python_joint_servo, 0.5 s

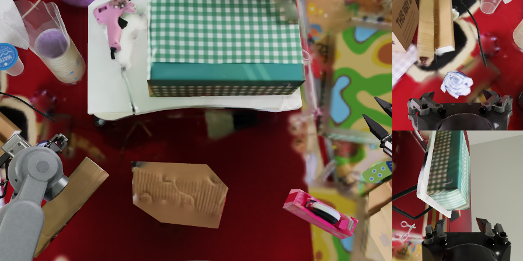R joints -58 13 -9 83 -27 25 27, 517 -383 354, 80 54 -24, 26 4 96, 61. L joints 50 -70 -15 -73 -78 24 -62, 486 355 70, 28 29 -91, 74 -67 1, 94. Camera 298 -9 1055, 25 -3 -97, -1 -100 3
right.servo_j([-1.010, 0.235, -0.157, 1.446, -0.463, 0.444, 0.465])
right.gripper.move(0.061)
left.servo_j([0.876, -1.228, -0.265, -1.272, -1.364, 0.414, -1.083])
left.gripper.move(0.094)

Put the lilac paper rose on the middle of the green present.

right.gripper.move(0.060)
left.servo_j([0.764, -1.247, -0.214, -0.962, -1.303, 0.358, -0.886])
left.gripper.move(0.091)
